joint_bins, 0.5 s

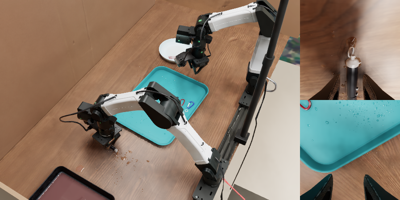R joints 14 91 64 -62 0 -38, 268 -182 104, 2 0 -100, 78 -62 2, 39. L joints 7 129 96 -58 -1 18, 419 301 14, -2 0 -100, -20 -98 0, 28. Camera -74 849 1120, 32 -57 -76, -87 -49 0

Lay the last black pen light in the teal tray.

101 135 131 128 128 120 108 128 128 128 128 128 128 77
